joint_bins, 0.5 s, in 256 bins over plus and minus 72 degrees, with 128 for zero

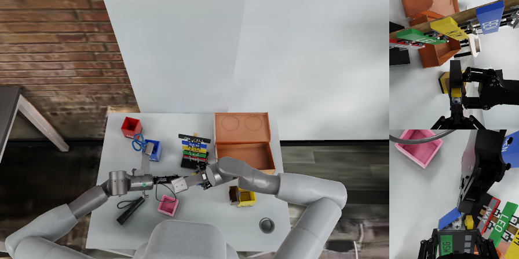R joints 80 41 -87 -120 4 56 63, 355 -43 124, 22 22 -95, 91 30 28, 56. L joints -35 61 63 -113 -126 30 -5, 345 9 134, 18 -94 -28, -17 -31 94, 0. Camera 15 -21 1214, 45 1 -89, 2 -100 0

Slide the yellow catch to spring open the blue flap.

128 128 128 128 128 128 128 54 129 131 128 126 129 128 126 0
